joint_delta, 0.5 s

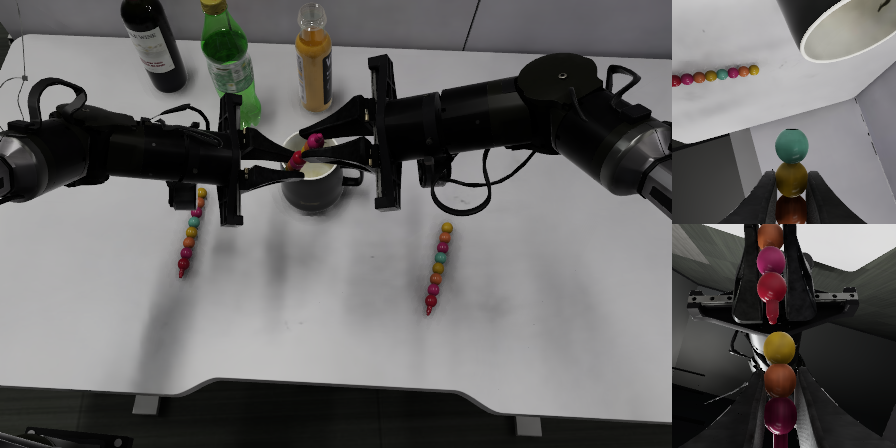R joints 26 104 -75 76 58 58, 310 40 269, 1 93 -38, -96 -10 -27, 15. L joints -11 98 -53 -82 53 -37, 337 78 181, 24 -84 -48, 95 10 30, 15. Camera 18 0 703, 43 3 -90, 7 -100 0

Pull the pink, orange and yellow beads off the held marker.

R501504495509497490485 L500500500500500501485
